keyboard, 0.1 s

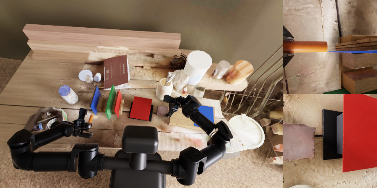R 210 1216 537, -50 86 8, 17 0 99, 107. L -392 1225 410, 7 91 41, 99 1 -17, 22. Camera 1292, 1 87 49, 100 -1 0

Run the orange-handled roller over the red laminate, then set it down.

L> f9 s1 x22
